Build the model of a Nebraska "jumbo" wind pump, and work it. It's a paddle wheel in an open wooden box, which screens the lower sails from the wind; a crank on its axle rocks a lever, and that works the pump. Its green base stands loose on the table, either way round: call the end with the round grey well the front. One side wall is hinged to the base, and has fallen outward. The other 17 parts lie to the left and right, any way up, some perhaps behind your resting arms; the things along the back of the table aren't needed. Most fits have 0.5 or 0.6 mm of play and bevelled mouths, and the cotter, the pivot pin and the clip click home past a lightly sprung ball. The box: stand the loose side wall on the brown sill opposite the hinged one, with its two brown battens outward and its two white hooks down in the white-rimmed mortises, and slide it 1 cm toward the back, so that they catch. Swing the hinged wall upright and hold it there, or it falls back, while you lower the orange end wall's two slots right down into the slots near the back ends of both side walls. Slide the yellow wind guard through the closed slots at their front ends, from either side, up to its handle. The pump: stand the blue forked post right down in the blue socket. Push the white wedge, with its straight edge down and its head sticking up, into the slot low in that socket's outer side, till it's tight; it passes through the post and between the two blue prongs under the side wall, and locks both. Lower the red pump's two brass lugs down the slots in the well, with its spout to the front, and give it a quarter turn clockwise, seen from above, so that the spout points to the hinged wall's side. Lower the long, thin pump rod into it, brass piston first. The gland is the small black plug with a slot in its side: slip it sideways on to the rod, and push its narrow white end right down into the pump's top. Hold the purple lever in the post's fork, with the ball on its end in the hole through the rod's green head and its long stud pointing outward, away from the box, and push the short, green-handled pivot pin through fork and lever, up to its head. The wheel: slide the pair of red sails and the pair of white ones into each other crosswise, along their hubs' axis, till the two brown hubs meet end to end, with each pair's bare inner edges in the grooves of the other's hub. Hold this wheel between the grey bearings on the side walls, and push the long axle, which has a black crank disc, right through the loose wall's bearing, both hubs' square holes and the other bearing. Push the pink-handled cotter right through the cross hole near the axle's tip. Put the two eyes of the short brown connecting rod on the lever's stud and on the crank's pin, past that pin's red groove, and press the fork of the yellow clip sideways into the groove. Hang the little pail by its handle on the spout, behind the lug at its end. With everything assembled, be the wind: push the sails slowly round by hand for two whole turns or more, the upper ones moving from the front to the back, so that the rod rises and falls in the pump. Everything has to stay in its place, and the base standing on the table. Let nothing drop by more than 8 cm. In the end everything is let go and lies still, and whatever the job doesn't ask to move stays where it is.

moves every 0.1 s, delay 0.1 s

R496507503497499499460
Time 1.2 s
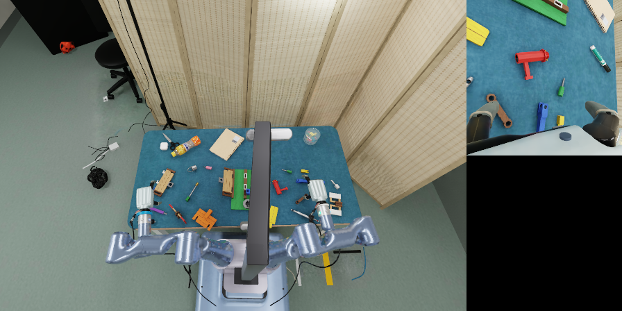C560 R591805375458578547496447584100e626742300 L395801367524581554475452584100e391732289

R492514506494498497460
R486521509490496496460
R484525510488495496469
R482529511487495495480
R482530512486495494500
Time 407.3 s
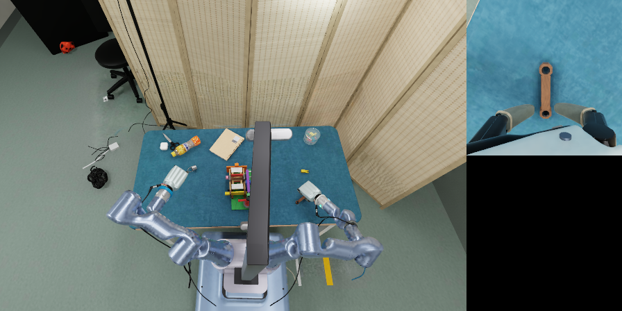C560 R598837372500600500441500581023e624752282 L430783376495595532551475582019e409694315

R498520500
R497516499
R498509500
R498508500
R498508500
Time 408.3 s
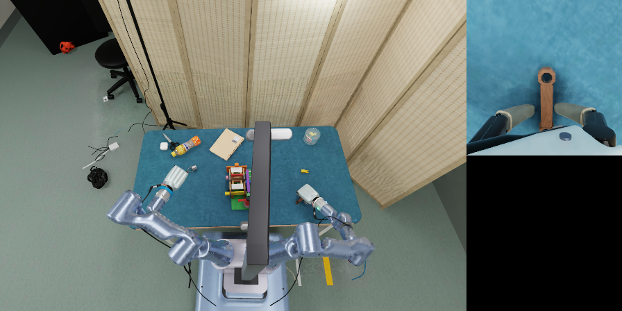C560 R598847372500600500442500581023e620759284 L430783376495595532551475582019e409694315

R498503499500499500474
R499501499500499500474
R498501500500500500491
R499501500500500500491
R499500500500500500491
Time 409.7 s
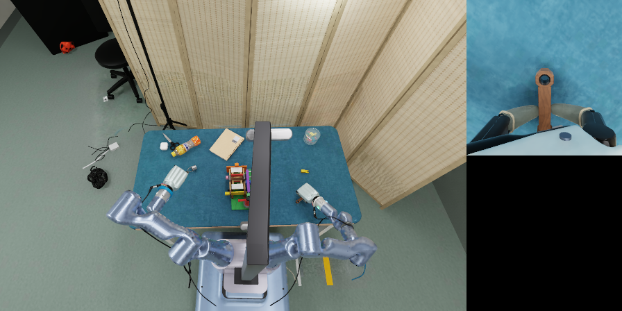C560 R597841372499600500441499581012e622756283 L430783376495595532551475582019e409694315

R502495499
hold
hold
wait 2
R495495503498501504491
R489491505497502507491
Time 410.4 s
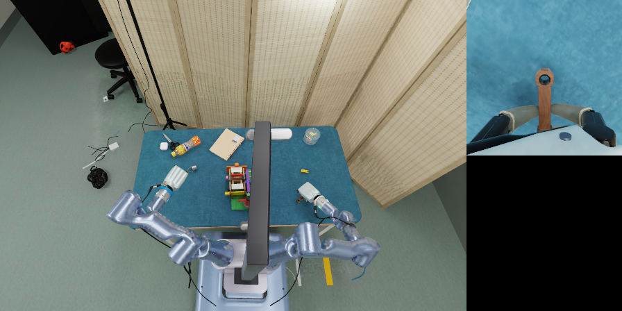C560 R597839372497600499442500582012e623753283 L430783376495595532551475582019e409694315

R483486509497503511491
R479484509496504514491
R477482510495504515491
R474482511495504516491
R475482511495504516491
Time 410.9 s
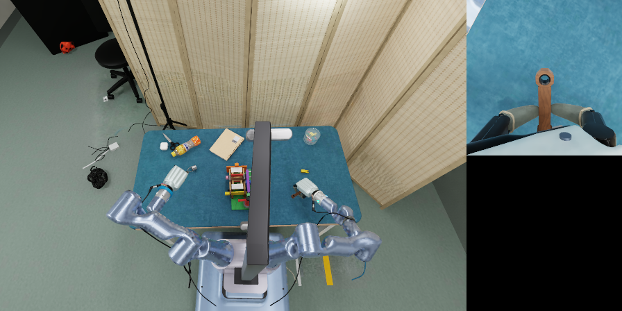C560 R586831376473596491450493586012e625750288 L430783376495595532551475582019e409694315

R475483511495504516491
R474483511495504516491
R474484511495504516491
R475485511495504516491
R474486511494505517491
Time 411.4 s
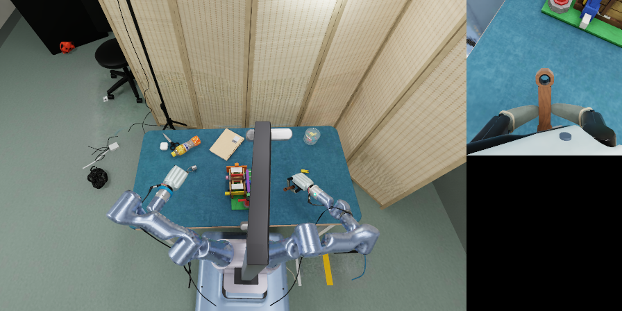C560 R575824381448584486459490591013e625749294 L430783376495595532551475582019e409694315

R474488510494505517491
R474489510495505516491
R475491511495505516491
R474491511494505517491
R474493511494505517491
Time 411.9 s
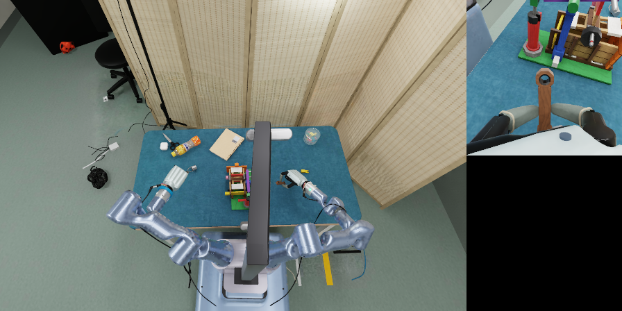C560 R562818386425564484471489595013e622753298 L430783376495595532551475582019e409694315

R474494511495505517491
R474495510495505517491
R473495510495505517491
R473495510495504517491
R474496511494505517491
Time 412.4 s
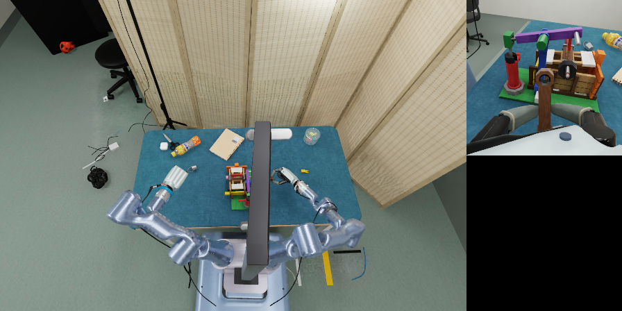C560 R548815391407534487484493598013e617762302 L430783376495595532551475582019e409694315

R474497511494505517491
R476498510495504515491
R484498507497503510491
R487497506498503509491
R489498506498503509491
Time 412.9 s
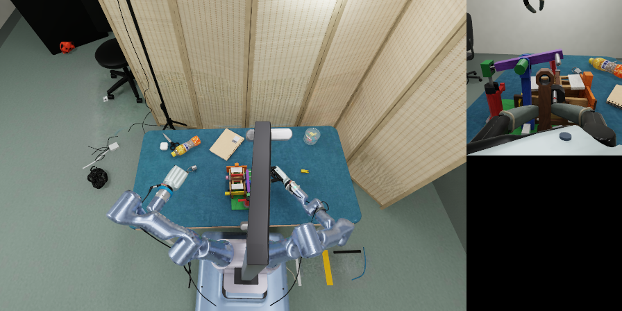C560 R539814395401513491491499600013e611769304 L430783376495595532551475582019e409694315

R489499505498502508491
R490498504499501506491
R493498503499501504491
R494498503499501504491
R494498504499502505491
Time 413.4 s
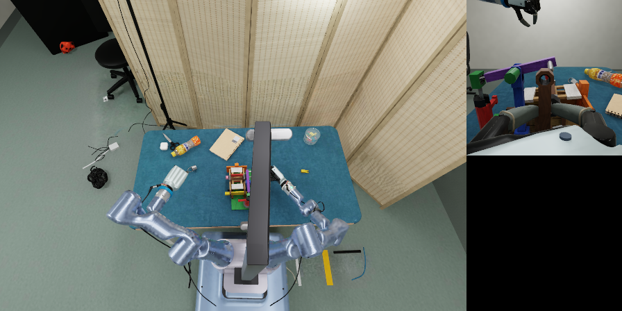C560 R535814396400503494494501600013e607773305 L430783376495595532551475582019e409694315

R493499504499502505491
R493498503499501504491
R496498502
R499499501
hold
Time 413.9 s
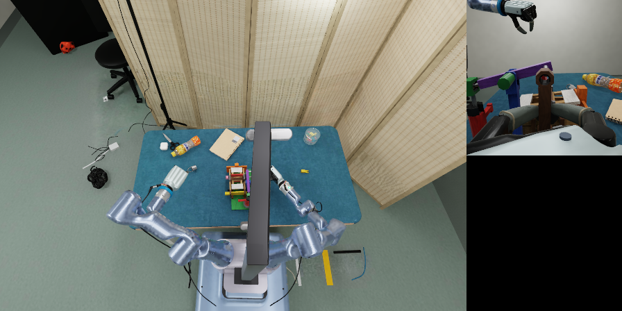C560 R532813397400498495495503600013e605775306 L430783376495595532551475582019e409694315

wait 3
R497499501501500499491
R494499501502501497491
R492499501
R493499500
R496500500
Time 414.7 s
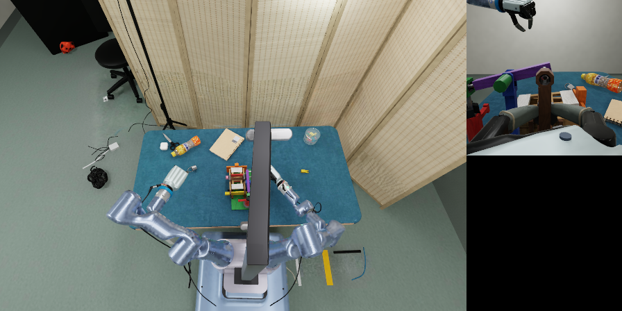C560 R530813398400500496496501600013e603777305 L430783376495595532551475582019e409694315

R495500500
R494501500
R495500500
hold
hold
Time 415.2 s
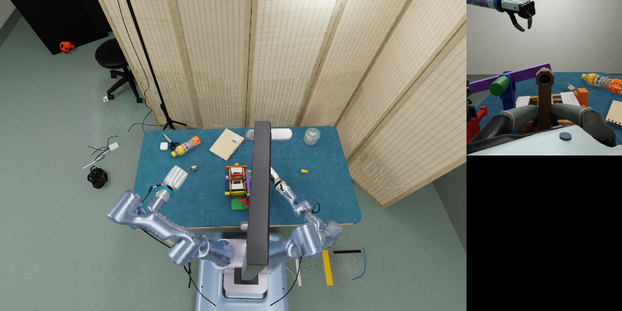C560 R527813398400500496496501600013e602778304 L430783376495595532551475582019e409694315

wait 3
R500502499499499500491
R501504499498498500491
R498504499
R495502500
R494500500
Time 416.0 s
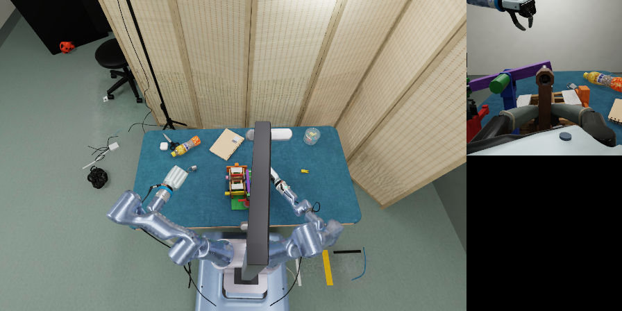C560 R527814397400500495495502600013e603777305 L430783376495595532551475582019e409694315

R493500500
R493500500
R494501500
R497501500
hold
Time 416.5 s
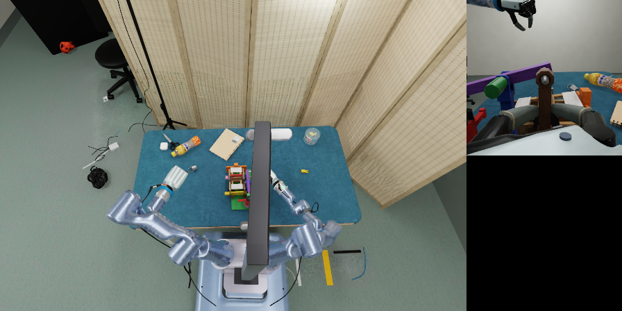C560 R524814397400500495495502600013e601778305 L430783376495595532551475582019e409694315

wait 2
R497501499
R494501499
R495500499
R495501500500501499491
R494501500
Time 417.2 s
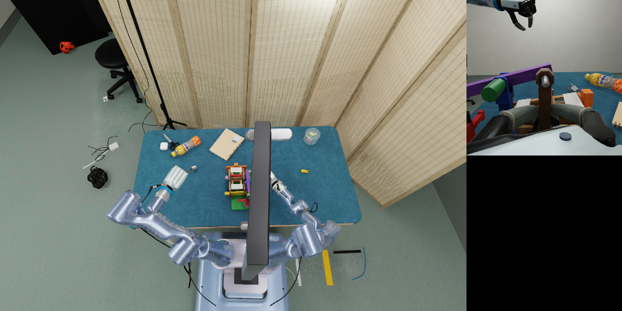C560 R522814397400501495495502600013e600779305 L430783376495595532551475582019e409694315

R495501499
R494501499
R492501498
R492501498
R494501498
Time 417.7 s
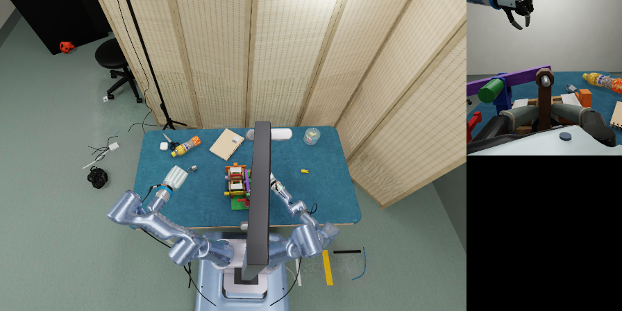C560 R521814398400500496496502600013e598781304 L430783376495595532551475582019e409694315

R496501498
R496501498
R496501498
R496501498
R496501497
R496501497
R497501498
R497501498
R497501498
R497501498
R497501498
R498501498
R498501498
R498501498
R498500498
R498500498
R498501499
R499501499
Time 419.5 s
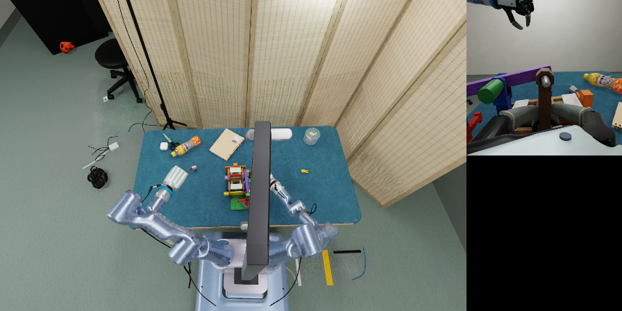C560 R520814397400501496496502600013e598781304 L430783376495595532551475582019e409694315

hold
R503501500
R503501500
R502501501
R503501501
R503501501
R503501501 L509512498499501498540
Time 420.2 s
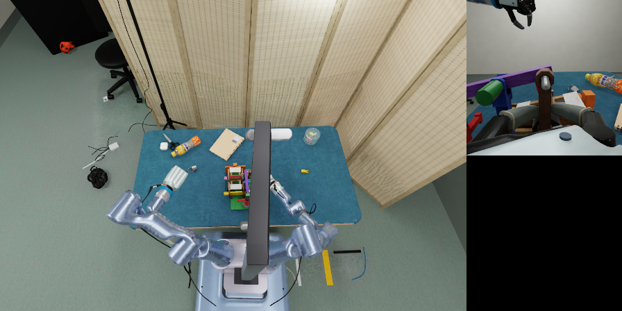C560 R519814397400501495495502600013e598781304 L430783376495595532551475582020e408695315

R503501501 L518524496499503495540
R503500501 L515520496498502495530
R502500500 L514520497498502495514
R502500500 L518525497499502494508
R502500501 L522530495498503493500
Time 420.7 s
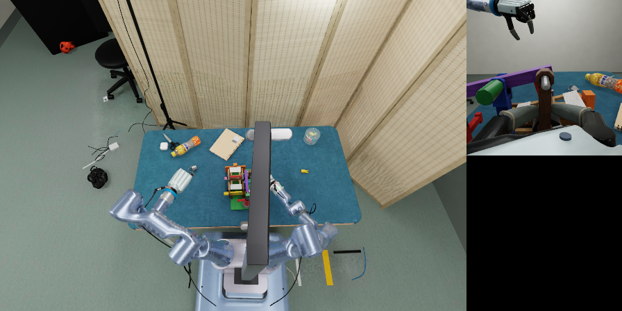C560 R519814397400501495495502600013e598781304 L437791375502595531552472581062e406704320

L522530495498503492500
R502500501 L522530495498503492500
R502500501 L522531494498503493500
R502500501 L522530495498503493500
L523530495498503492500
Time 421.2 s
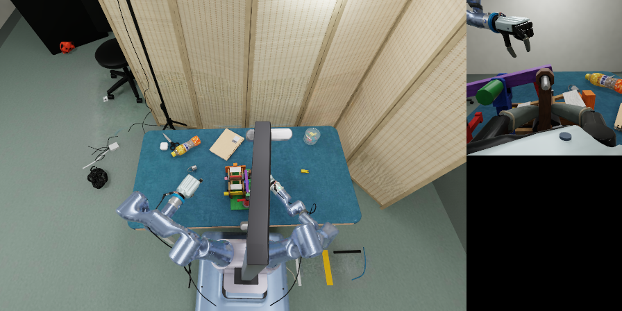C560 R519814397400501495495502600013e598781304 L447806373515595528553468579063e403722325

L522529495498503493500
L523530495498503493500
L524530495498504493500
L523529495498504493500
L523529495498503493500
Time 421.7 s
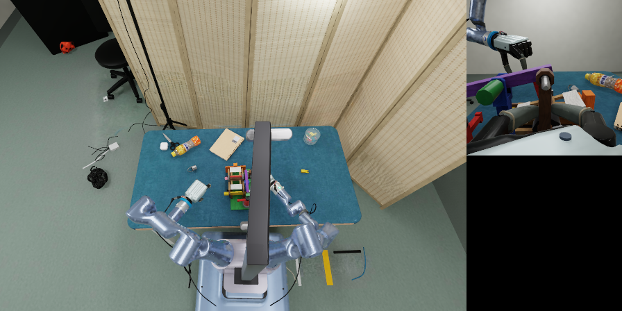C560 R519814397400501495495502600013e598781304 L458820372528593524553464577063e405740326

L523531495498503493500
L523530494498503493500
L521527495499503494500
L518523495499503495500
L515518496499502496500
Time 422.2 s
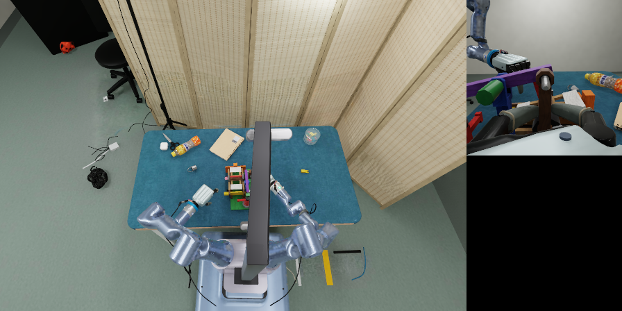C560 R519814397400501495495502600013e598781304 L468834370539590520552460575063e411756325

L509510497
L507509498499501498500
L507509499
L507509498500501498500
L507505498
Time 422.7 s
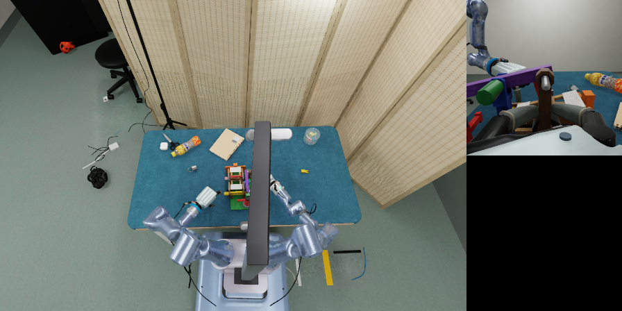C560 R519814397400501495495502600013e598781304 L472840369544588518552458575063e414763324

L507502499
L506500500
L506500500
L507500500
L508500500
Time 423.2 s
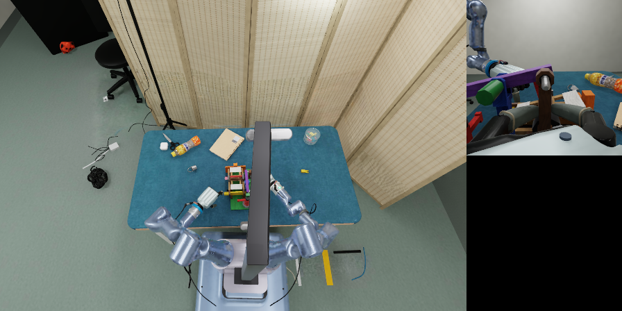C560 R519814397400501495495502600013e598781304 L474840369544588519552458574063e416765323

L507500500
L505500500
L504500499
L503500499
L503500499
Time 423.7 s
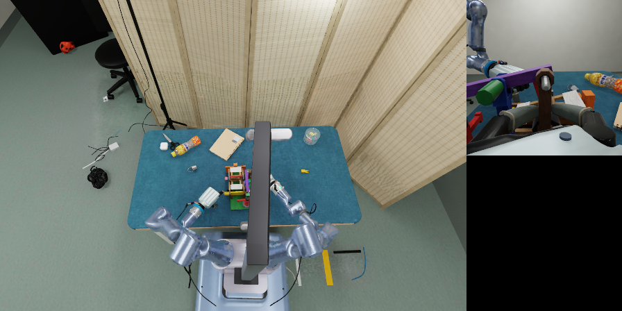C560 R519814397400501495495502600013e598781304 L475840370544588519552458574063e416765324

L503500499
L503500499
L503500499
L503500499
L503500499
L502500499
L502500499
L502501500
L502501499
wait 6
L496500499
L491500499
L485489497
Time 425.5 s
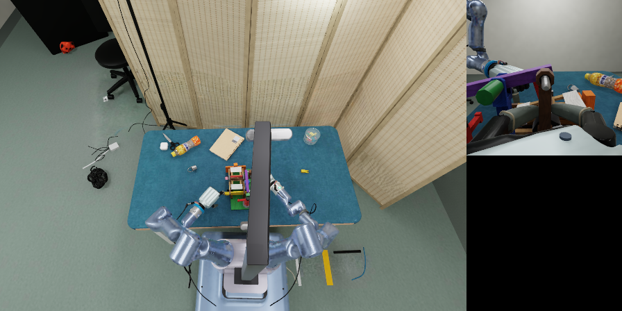C560 R519814397400501495495502600013e598781304 L476840369545587518552458575063e416764324

L480478496
L485483499
L492494501
L497500500
L498500500
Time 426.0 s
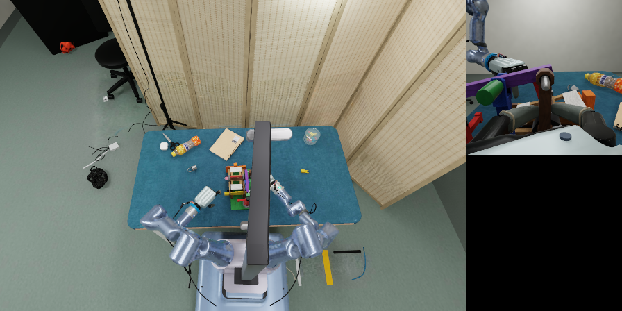C560 R519814397400501495495502600013e598781304 L471834368545587518552458574063e412760324

L497500500
L497500501
L497500501
L497500501
L497500501
L497500501
L497500501
L498500501
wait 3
R497500500
R495500500
R496500499
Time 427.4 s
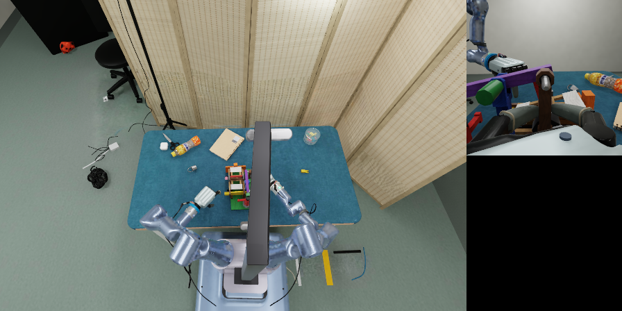C560 R519814397400501495495502600013e598781304 L471834368545588518552458574063e412759324

R498500499
hold
hold
R499500500501500500516
R499500500501500500516
R499500500500500500512
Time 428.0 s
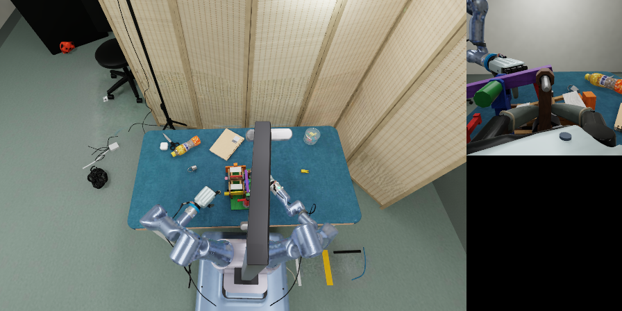C560 R518814397400501495495502600015e597782303 L470834368545588518552458574063e412759324

R499500500500500500505
hold
hold
hold
R507499500
R513499500
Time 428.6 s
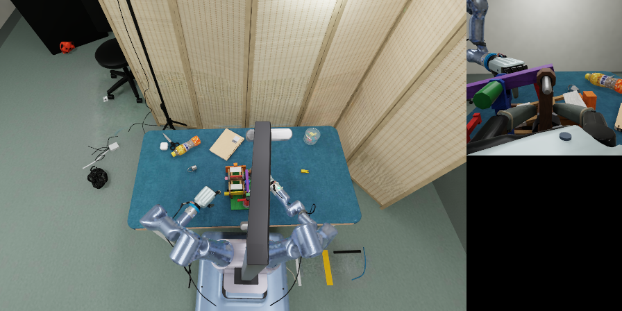C560 R518814397400501495495502600019e597782303 L470834368545588518552458574063e412759324

R511500500
R509501500
R508500500
R510501501
R508500500
